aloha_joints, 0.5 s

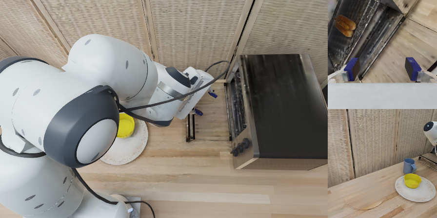R joints -11 13 -23 -137 -84 144 54, 398 -355 155, -6 -73 -68, -56 59 -58, 78. Camera -1 -250 919, 44 7 -89, 3 -100 -6
[-0.188, 0.229, -0.409, -2.392, -1.465, 2.513, 0.938, 0.97]

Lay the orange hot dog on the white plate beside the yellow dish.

[-0.206, 0.223, -0.439, -2.301, -1.516, 2.460, 0.469, 0.96]
